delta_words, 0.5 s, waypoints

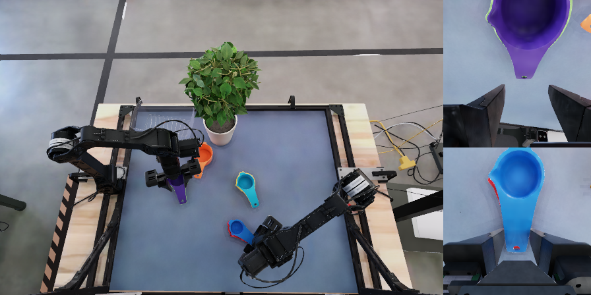R 100 992 97, -25 94 22, 59 -3 80, 32. L -163 920 270, 10 92 -38, 96 1 28, 46. Camera 1025, -1 91 42, 100 1 0

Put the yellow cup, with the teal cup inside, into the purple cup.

R down 3 tipaway 0 open 15 L right 0 open 1
